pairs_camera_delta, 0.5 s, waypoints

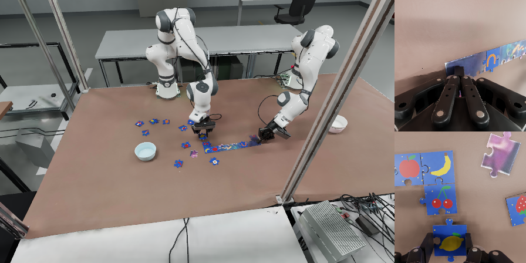R 34 24 1377, 1 72 69, -99 12 -10, 45. L 376 59 1363, -56 66 50, -81 -34 -47, 0. Camera 987, 0 -73 -68

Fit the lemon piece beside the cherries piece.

R: position x=+13 y=+11 z=+2 rotation rx=-0.8 ry=-3.0 rz=-1.9 grip=-40 | L: position x=-1 y=+4 z=+3 rotation rx=+0.2 ry=+0.0 rz=+0.0 grip=-1
